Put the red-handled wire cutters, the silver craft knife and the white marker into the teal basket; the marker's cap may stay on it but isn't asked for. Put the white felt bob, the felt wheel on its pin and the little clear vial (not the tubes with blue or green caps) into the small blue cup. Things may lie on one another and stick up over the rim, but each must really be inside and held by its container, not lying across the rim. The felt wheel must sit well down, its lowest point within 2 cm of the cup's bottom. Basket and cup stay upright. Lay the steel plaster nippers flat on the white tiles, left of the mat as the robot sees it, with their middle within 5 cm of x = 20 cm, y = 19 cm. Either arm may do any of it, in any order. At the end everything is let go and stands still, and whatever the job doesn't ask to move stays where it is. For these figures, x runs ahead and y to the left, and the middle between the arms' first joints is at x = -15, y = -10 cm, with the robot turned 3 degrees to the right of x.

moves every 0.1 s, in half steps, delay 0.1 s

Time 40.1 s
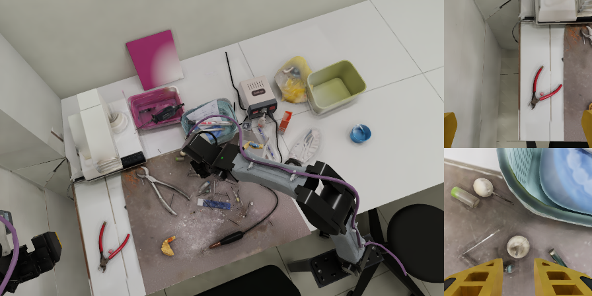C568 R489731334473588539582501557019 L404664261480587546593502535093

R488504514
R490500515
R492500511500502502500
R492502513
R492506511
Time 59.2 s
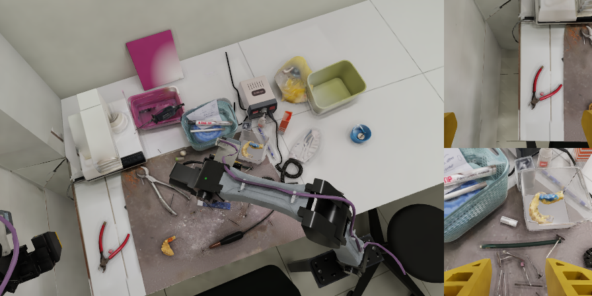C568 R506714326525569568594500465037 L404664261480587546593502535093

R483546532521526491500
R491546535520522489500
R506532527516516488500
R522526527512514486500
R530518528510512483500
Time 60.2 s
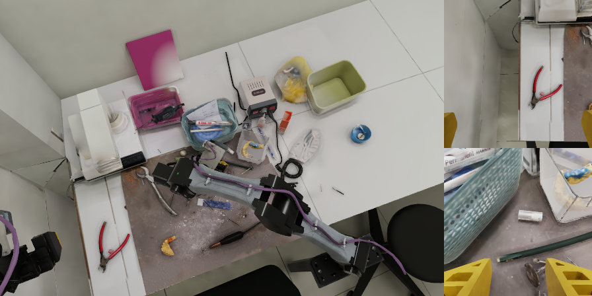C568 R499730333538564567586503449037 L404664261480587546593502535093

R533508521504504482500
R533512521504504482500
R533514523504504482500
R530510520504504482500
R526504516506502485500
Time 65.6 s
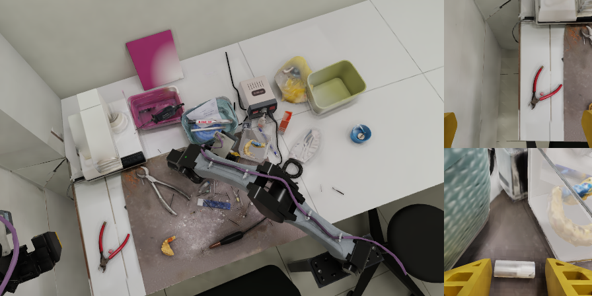C568 R511739344553558562580492440037 L404664261480587546593502535093

R494504499
R494504499
R494504499
R494504499
R494504499
R494504499
R494504499
R494504499
R496504499
R496502499
R496502497
R496502497498500502464
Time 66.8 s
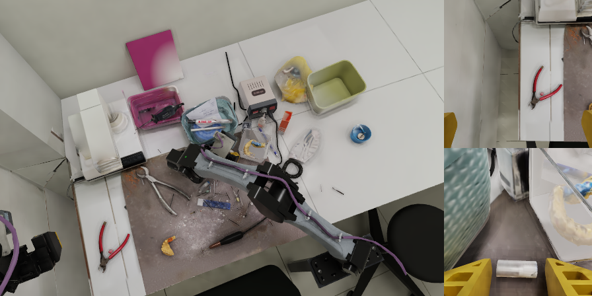C568 R510739344552558562579494440037 L404664261480587546593502535093

R498502498498500500464
R503502496498498498473
R505500497496500497473
R505502495498500498473
R500490488498498498490
R495480481498494500490
R489466474500492500490
R484450468500490502490
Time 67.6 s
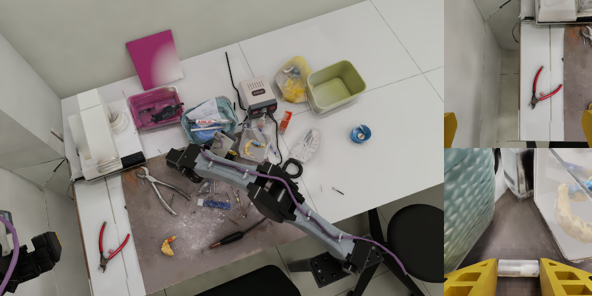C568 R509739345551558563580496440028 L404664261480587546593502535093

R479432461499490506490
R474414456501488510490
R473396458504488515490
R478382467508490515490
R486390482510492514490
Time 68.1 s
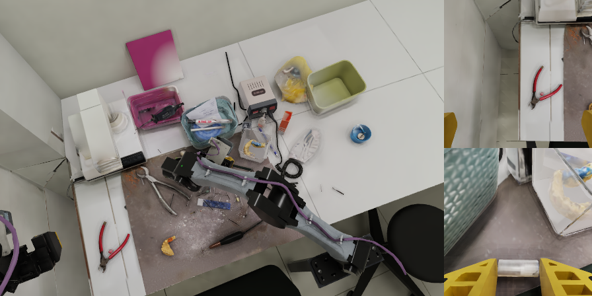C568 R506736338546560565583496444028 L404664261480587546593502535093

R495410491509496509490
R503430496505498505490
R505440497506498503490
R505440497506498503490
R505440497506498503490
R505442497506498503490
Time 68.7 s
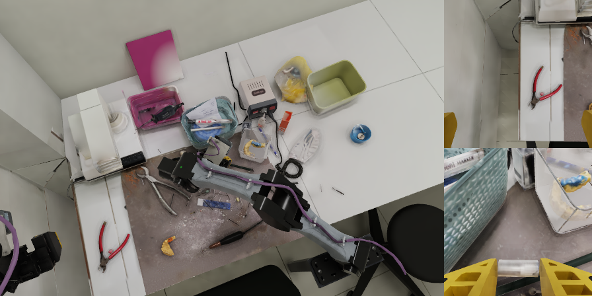C568 R504731337543561567584501445028 L404664261480587546593502535093

R506448497
R506464497
R508486497
R506502499501498492490
R504506501501498494490
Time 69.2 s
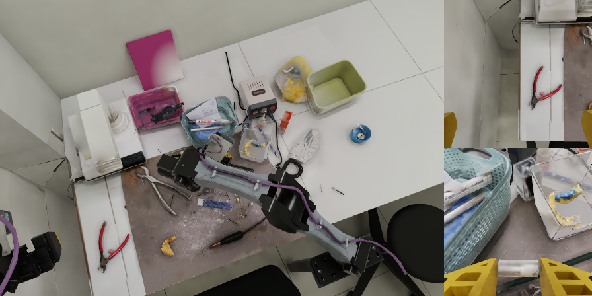C568 R504723336541561568584504446028 L404664261480587546593502535093

R502504502
R499504504
R500504502
R497504504
R498504502
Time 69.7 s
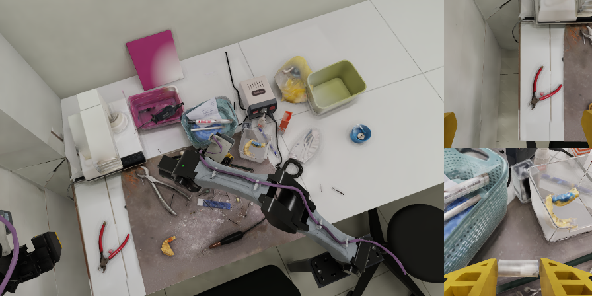C568 R505723336542560568584503446028 L404664261480587546593502535093

R498504502
R498504502
R496504501
R496504501
R496504501
R496504501
R496504501
R496504501
R496478501503502508490
R498452502506502513490
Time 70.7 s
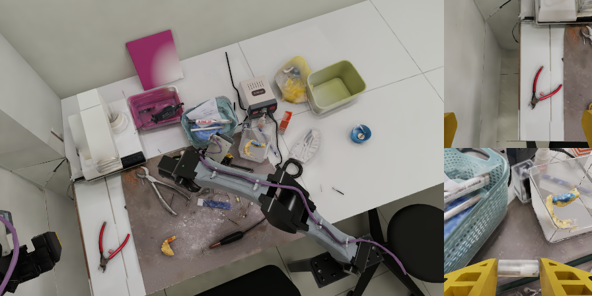C568 R505724336541560568585502447028 L404664261480587546593502535093

R502426502508500517490
R506400503509500523490
R529400508505498523490
R550416515500494518490
R570448518490492511490
R577470529487492508490
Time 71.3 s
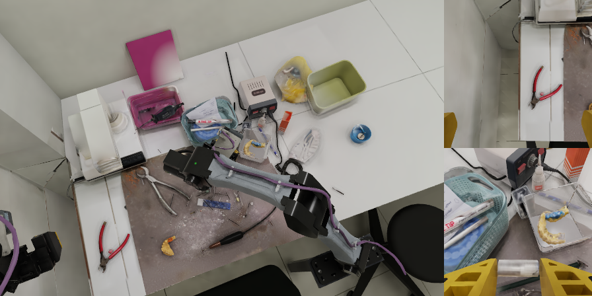C568 R510710336535561571586510449028 L404664261480587546593502535093

R575484528483490508490
R567488523483488510490
R564486521483484510490
R561484523482484512490
R561484523482484512490
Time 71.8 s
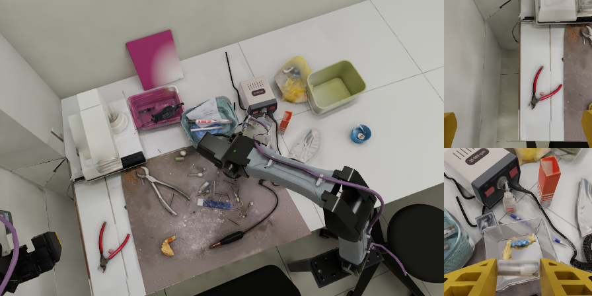C568 R529707340534566566588503452028 L404664261480587546593502535093

R561486525482484512490
R561490523482482512490
R562492521484480512490
R562492521484480512490
R560490522486480512490
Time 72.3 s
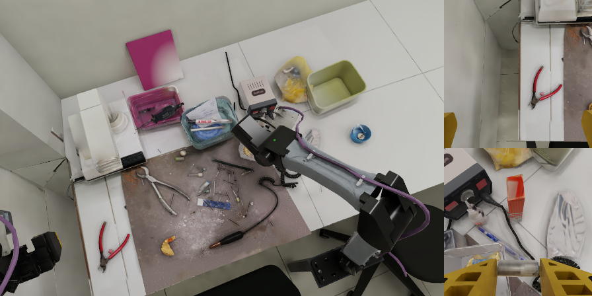C568 R547706343531573560590496457028 L404664261480587546593502535093

R557490524486478514490
R557492524486478514490
R557492524488476514490
R555492524490476515490
R555494524490474515490
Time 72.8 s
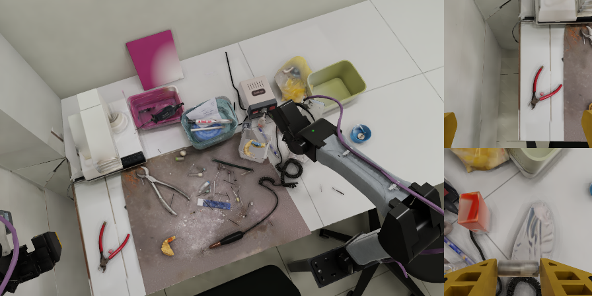C568 R564706346528580553593492464028 L404664261480587546593502535093

R553494525490474515490
R553496527492474515490
R552496529492474515490
R552500529494472515490
R552500529496472516490
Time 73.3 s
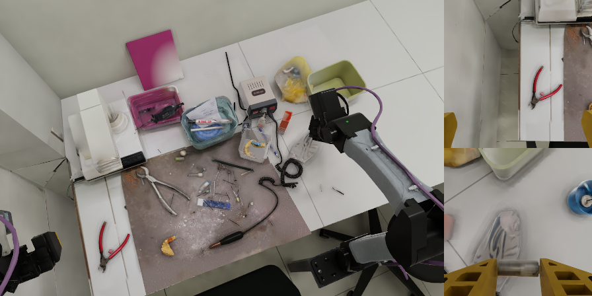C568 R582707349523586545595489472028 L404664261480587546593502535093

R550502531498472516490
R550504533498472516490
R550510535498472516490
R551516537498470514490
R551524543498470514490
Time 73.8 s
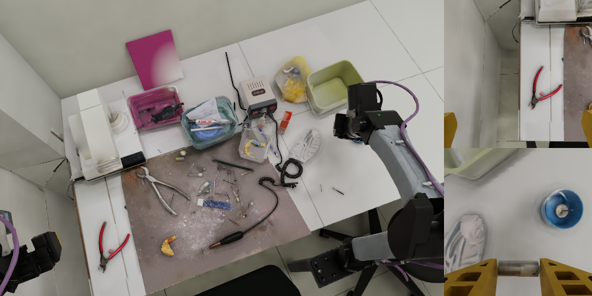C568 R598710351517590539598490481028 L404664261480587546593502535093

R550526547498470514490
R526510548504476515490
R523502552508478515490
R521498551510480514490
R527502550508482513490
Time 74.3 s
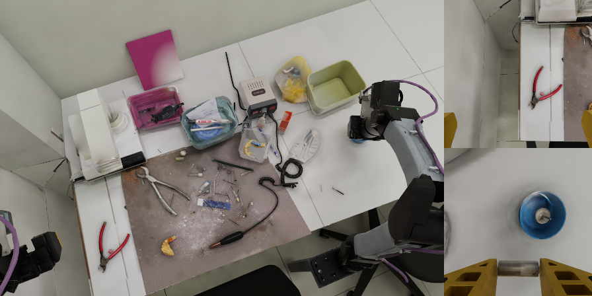C568 R609716352512594532599490491028 L404664261480587546593502535093

R520502543508486513490
R513502540510486514490
R509498538510486514490
R511498540510488514490
R513498540511490512490
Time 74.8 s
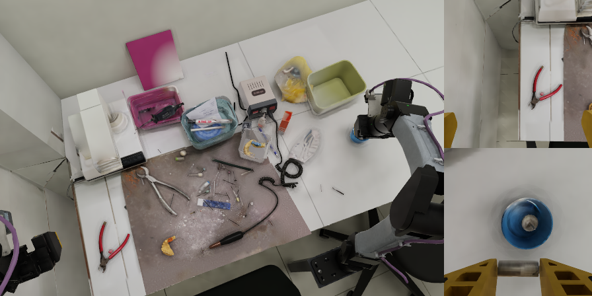C568 R615718354509595531600491497028 L404664261480587546593502535093

R509500538509492511490
R507500535509492511490
R507498535508492513490
R508498533508492513490
R504498531508494513490
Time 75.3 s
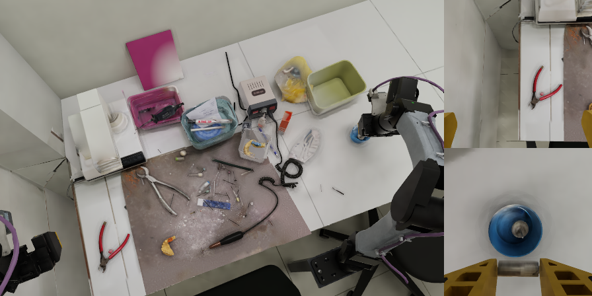C568 R619719356508595530600491500028 L404664261480587546593502535093

R496498526508494513490
R493496523508496513490
R491496525508496513490
R493496523508498513490
R493496523508498513490
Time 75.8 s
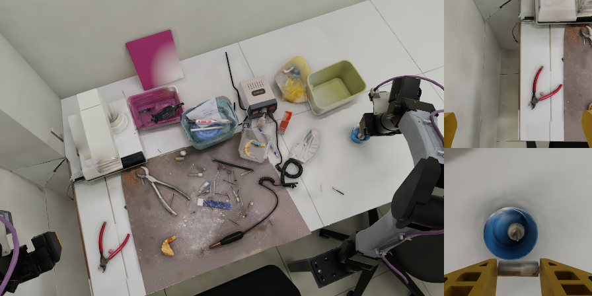C568 R620719357508595530600492501028 L404664261480587546593502535093

R493496521509498511490
R494496517507498509490
R494496513505498505490
R496496512
R499498508
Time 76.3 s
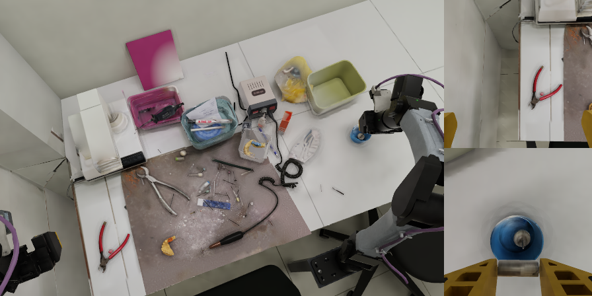C568 R619719359502595532600497502028 L404664261480587546593502535093

R501498506
R501500504
hold
hold
hold
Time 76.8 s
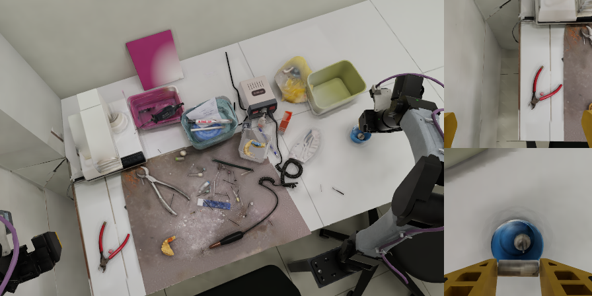C568 R619719360502594534600497502028 L404664261480587546593502535093

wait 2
R500522502494500501490
R501538504490500503490
R501538504490500503490
R500536502490500503490
R499524504494500501490
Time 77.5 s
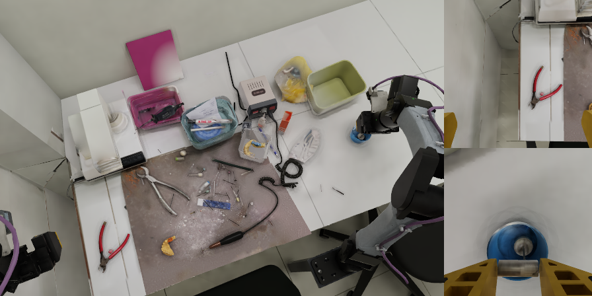C568 R619725360501596529600499502028 L404664261480587546593502535093

R499522506494500501490
R500522502494500501490
R500514500
R498512500
R498512500496500501490
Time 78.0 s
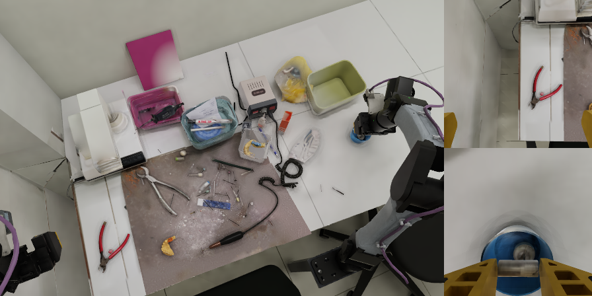C568 R619729361500597525600500502027 L404664261480587546593502535093

R500516500
R499520496494500501490
R499516496
R499510496
R499506496
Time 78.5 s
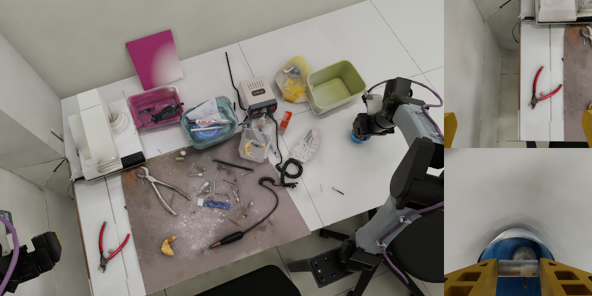C568 R619732361499597524600500502027 L404664261480587546593502535093

R497504495
R497504495
R497504494
R499504494
R499504494496500501514
R499504494496500501507
R499504494498500502506
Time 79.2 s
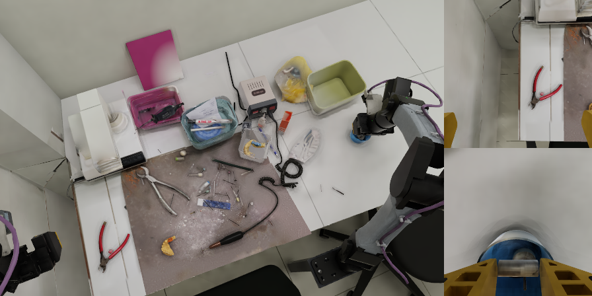C568 R619732361499597524600500502032 L404664261480587546593502535093

R499500496
R499500496
R497500495
R497500495
R497500495
R499500496
R499500496
R497500495
R498500498
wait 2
R498472498506500497500
R500446500513500496500
R496418499519500495500
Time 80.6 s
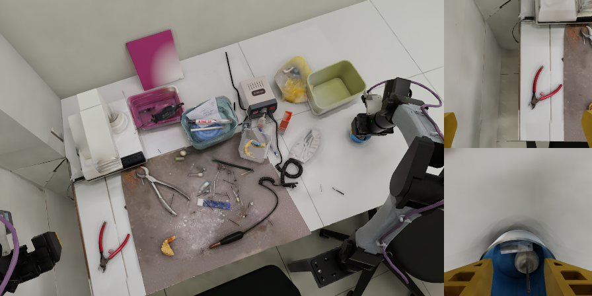C568 R619732361499597524600501502035 L404664261480587546593502535093

R496392501525500493500
R478386497525502493500
R463396491521504497500
R441412486514506500500
R432424483510508503500
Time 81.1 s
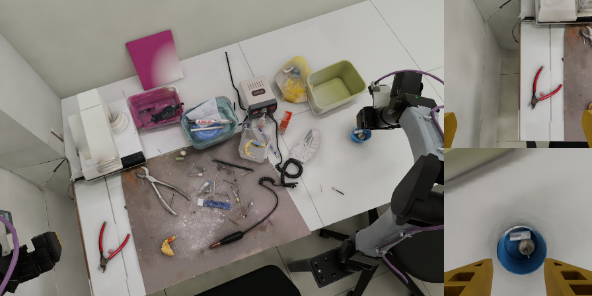C568 R616716361501593536600498503035 L404664261480587546593502535093

R428432480510512503500
R428436478510514503500
R426442478512516504500
R426452478510516503500
R427464476510518501500
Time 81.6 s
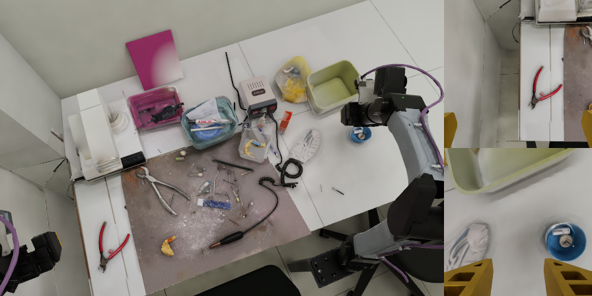C568 R599706359496591540600503503035 L404664261480587546593502535093

R428468478510520501500
R428472478512520502500
R431472484514522502500
R433474487516522500500
R433474491518522500500
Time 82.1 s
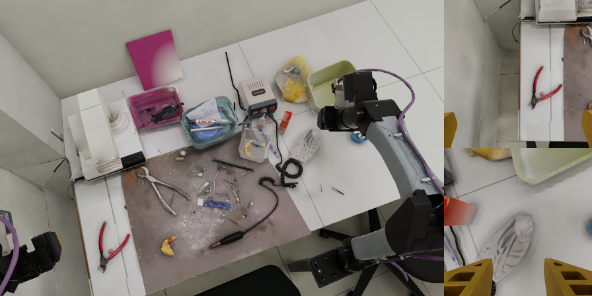C568 R581704354494591541600507501035 L404664261480587546593502535093

R430474494520522501500
R431470501524522503500
R431468505526522504500
R430468507527524506500
R428468508527524506491
